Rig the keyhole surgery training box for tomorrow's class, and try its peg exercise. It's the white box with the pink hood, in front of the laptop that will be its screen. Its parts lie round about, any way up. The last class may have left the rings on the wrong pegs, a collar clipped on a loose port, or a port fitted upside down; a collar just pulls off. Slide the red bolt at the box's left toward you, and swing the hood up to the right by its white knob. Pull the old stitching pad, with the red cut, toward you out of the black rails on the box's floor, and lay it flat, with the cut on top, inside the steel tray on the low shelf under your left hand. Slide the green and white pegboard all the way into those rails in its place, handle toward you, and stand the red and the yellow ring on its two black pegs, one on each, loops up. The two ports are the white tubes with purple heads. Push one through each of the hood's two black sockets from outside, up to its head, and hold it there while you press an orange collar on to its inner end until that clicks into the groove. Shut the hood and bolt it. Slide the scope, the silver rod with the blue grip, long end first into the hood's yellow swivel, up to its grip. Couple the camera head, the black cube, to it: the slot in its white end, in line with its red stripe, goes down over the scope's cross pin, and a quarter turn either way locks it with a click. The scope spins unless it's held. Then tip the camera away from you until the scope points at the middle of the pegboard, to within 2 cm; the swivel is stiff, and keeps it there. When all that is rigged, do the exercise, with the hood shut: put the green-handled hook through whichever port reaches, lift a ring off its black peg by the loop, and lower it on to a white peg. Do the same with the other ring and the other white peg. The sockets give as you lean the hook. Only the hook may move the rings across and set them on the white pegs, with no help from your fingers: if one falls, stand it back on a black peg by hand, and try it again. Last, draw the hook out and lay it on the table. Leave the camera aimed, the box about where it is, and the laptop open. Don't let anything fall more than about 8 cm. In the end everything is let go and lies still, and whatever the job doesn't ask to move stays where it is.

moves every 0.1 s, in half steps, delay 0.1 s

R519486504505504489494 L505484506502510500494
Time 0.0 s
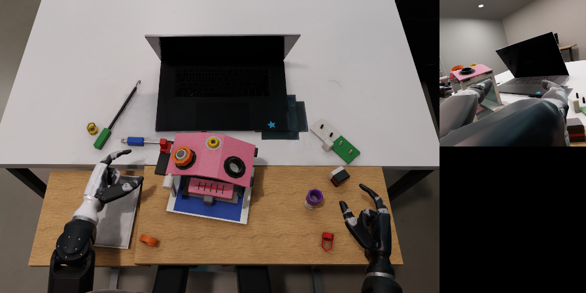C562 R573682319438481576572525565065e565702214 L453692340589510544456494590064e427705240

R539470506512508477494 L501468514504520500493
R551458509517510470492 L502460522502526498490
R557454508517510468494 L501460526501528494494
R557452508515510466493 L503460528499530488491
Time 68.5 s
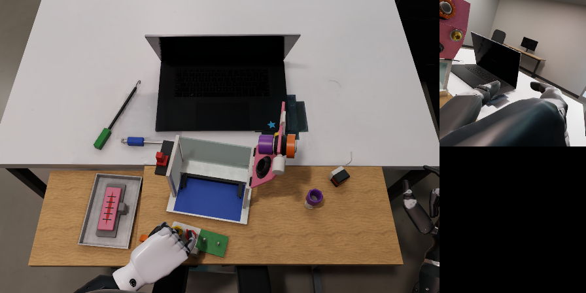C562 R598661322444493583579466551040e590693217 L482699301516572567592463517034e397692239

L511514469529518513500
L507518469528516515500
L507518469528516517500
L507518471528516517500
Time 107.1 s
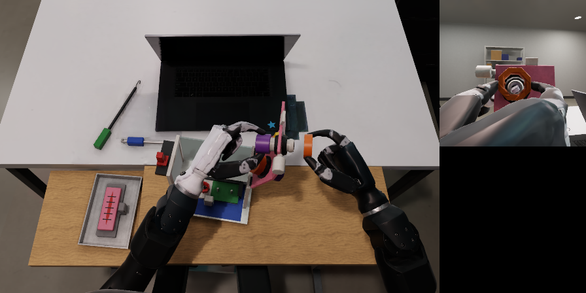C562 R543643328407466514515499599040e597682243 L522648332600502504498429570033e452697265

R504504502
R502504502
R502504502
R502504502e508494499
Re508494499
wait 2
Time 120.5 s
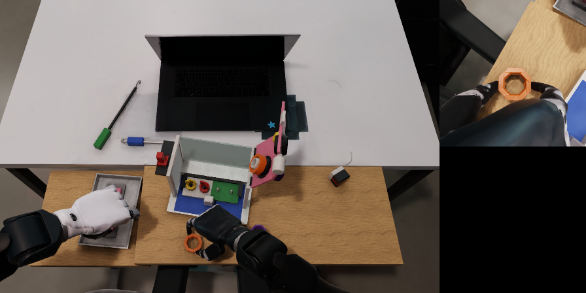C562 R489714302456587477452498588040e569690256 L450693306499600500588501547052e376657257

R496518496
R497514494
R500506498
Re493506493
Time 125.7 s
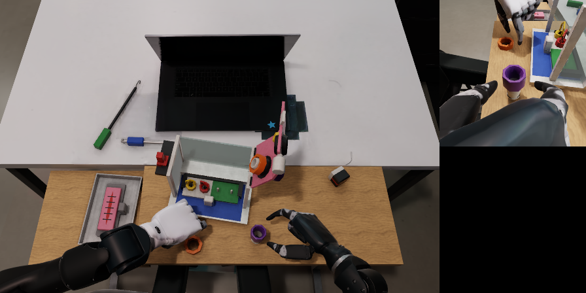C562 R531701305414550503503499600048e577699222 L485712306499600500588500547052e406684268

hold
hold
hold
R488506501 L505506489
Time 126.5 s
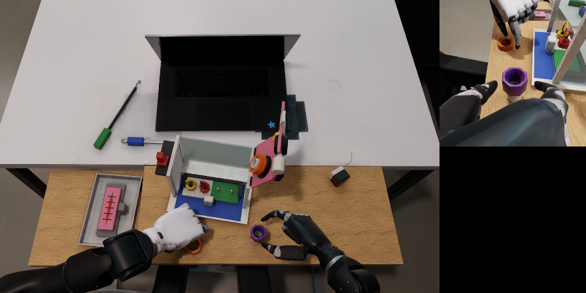C562 R528703305413550503503499600048e574700221 L486714303499600501588500547052e408686266

R486506499500502500460 L505506487498502498460
R496502500500502500460 L501502494500502498460
R498500500500500500470 L500502498500500500466
R498500500500500500472 L502502498498500500466
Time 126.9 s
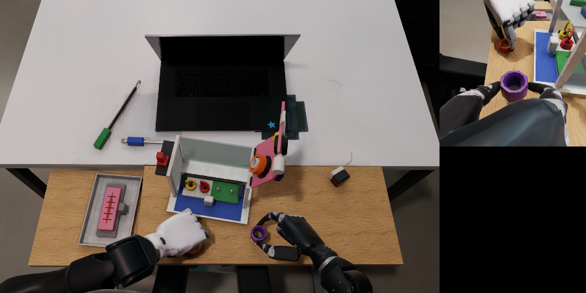C562 R525704305413550503503500600033e572700221 L487715301500600501588500547040e408687265

R498500500500500500472 L502502498500500500466
R500500502500500500472
R498478500 L500480498
R498454500 L500458498
R498462500 L502462500
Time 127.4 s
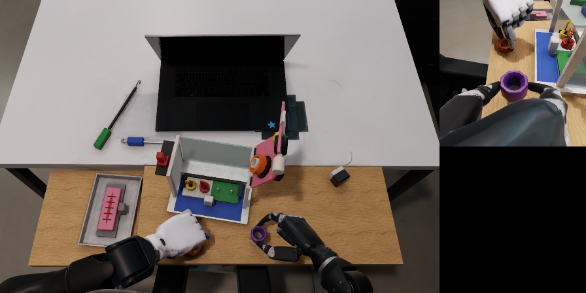C562 R525703304413549502504502600033e572700221 L487714300499600500588501547040e409687266

R501478506e495500509 L503480506
R502496504 L500494502
R502498504
hold
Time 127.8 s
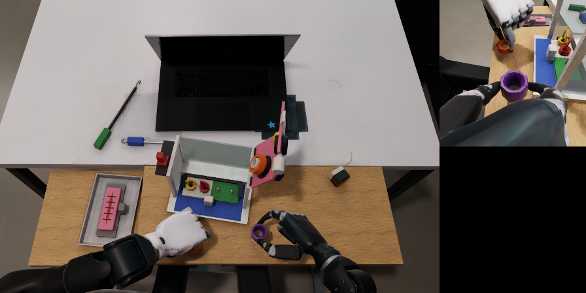C562 R525699304413549503503501600033e572700222 L487710300499600501589500546040e409686268

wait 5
R511480507501504514490 L521480506494502484490
R522460514501510528490 L543460512489502469490
R530452517500512536490 L551446523490498463490
R532452517500512536490 L550446521490498463490
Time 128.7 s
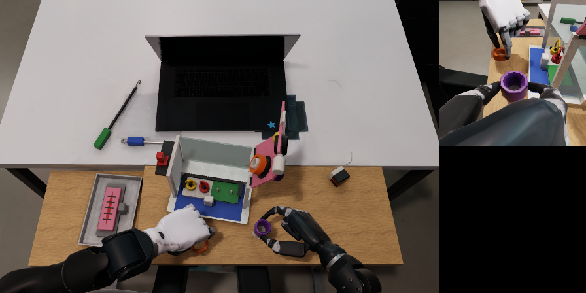C562 R528692307407536506507500600033e571701223 L493704301516599493588489547040e410686268

R532454517498512536490 L548446517490500463490
R532452517498512536490e473506507 L546446517488500461490e529520493
R534454517498512536490e471506509 L542448518488498461490e531522491
R532450517500512538490 L540448516486496461490
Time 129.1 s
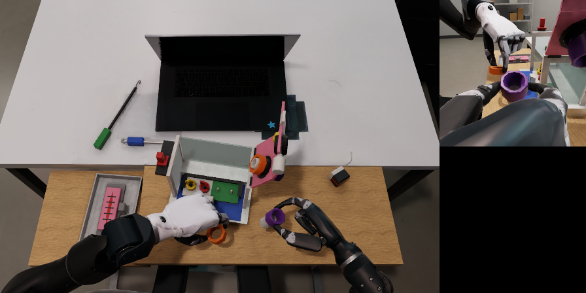C562 R534684309402515513513503599033e568701223 L501695304537592486584473548040e414688269

R532450517500510538490 L535450512484498463490
R534450517498510538490 L533448513484498463490
R534452517498510538490 L530448515484498463490
R534450519500508536490 L528450515484498463490
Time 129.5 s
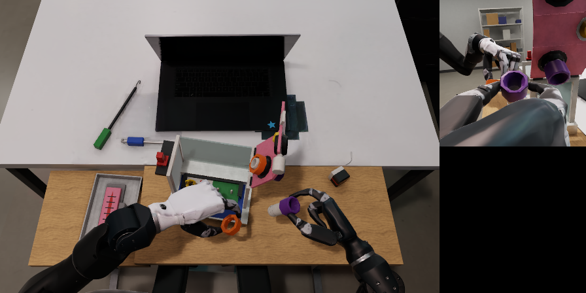C562 R540675312402490519518508598033e564702226 L508684306559577477575459552040e420691268

R534452521500508538490 L526450515484496463490
R537450524500510538490 L524450516484496463490
R535452529500512538490 L522452518482496464490
R535450531500512536490e487496527 L520452520482496464490
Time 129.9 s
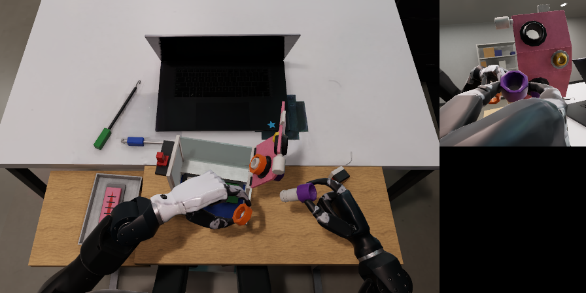C562 R548665316410466525522514597033e560702230 L513674308576557470562448559040e426694266

R530450533500510538490e491494529 L519454524482496464490
R526452534500508536490 L517454526482494464490
R516452537500504536490 L513456533480492466490
R504454536497500534490 L509456533480492466490
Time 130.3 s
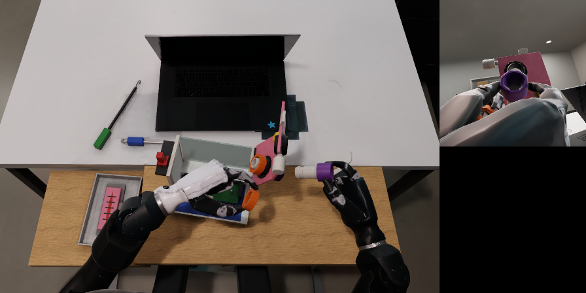C562 R554655322425442531524520595033e558701235 L516665313588533466547443567040e434696265

R491450535497498532490e523490524 L508458541480488466490
R475446533499496528490 L507460546480486466490
R478464518499496514490 L505464546481488468490
R488480505503498506490e524494504 L502472542483488474490
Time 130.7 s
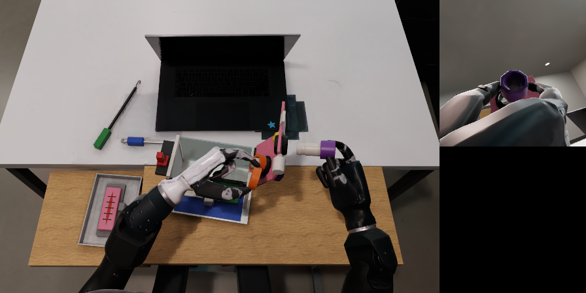C562 R553647329439428533519527594033e561699239 L518656320595508470529444578040e443698264

R496496500e535496492 L504478536488490479490
R500504500 L503482528490492483490
R504508500 L502486524493492487490
R502506500e533496491 L502488522493492491490
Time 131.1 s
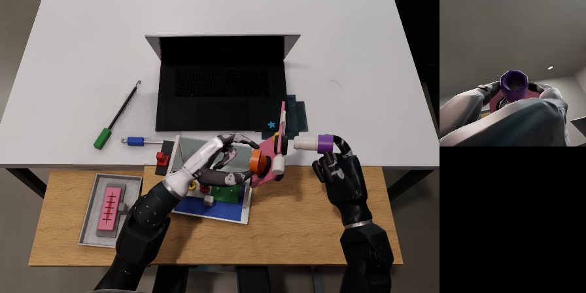C562 R551644329440426531518525595033e564699240 L518653326597493476517448584040e449698264

Re543494488 L502488518495494492490
R500504500 L502490516495494492490
L500492516495494492490
L502492516495494492490
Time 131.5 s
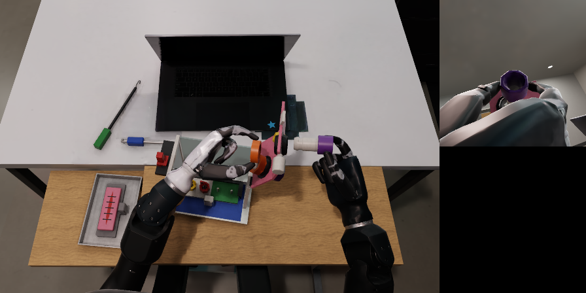C562 R552644329439427531518525595033e569698238 L518651329597487480511450586040e452697264

Re545488491 L501492514495496492490
Re545488491 L501494508
R500504500 L501498506
R504502500 L500500504
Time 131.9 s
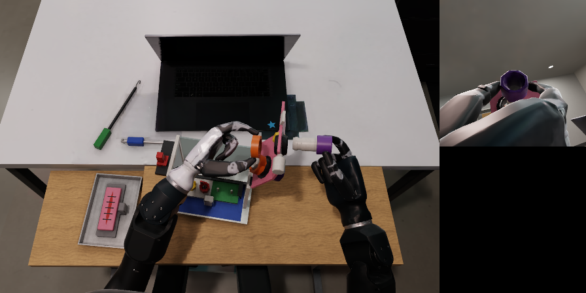C562 R551644329439427531518525595033e573697238 L518649331597483482508451587040e454697264

hold
hold
hold
hold
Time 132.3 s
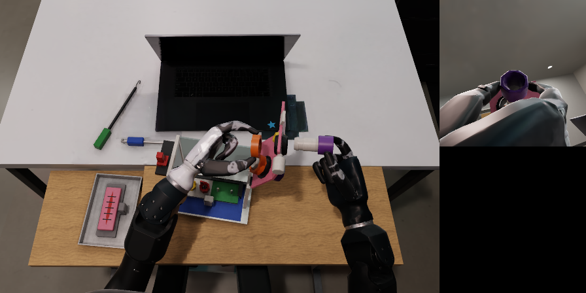C562 R552645329440427531518526595033e574697237 L518649331597483482507452587040e454697264

hold
hold
hold
R493496495
R487494489
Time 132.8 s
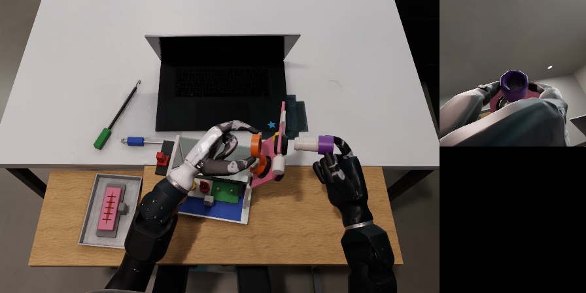C562 R552645329440427532519526595033e575696237 L518649331597483483507452587040e454697264

R487494489e521494494
R485498491e528492495
R485500493500496496490
R491498495
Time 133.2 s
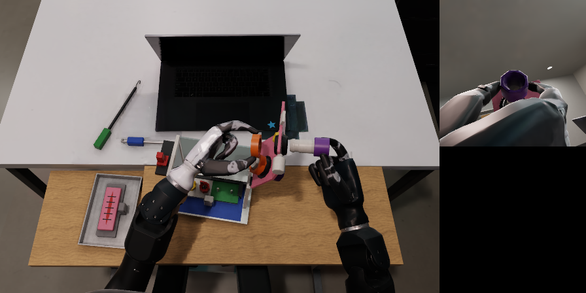C562 R549644328440426532518526595033e577696236 L518649332597483483507452587040e454697264

R490498499
R484498500
R484500500e508496503
R490498499e512494503
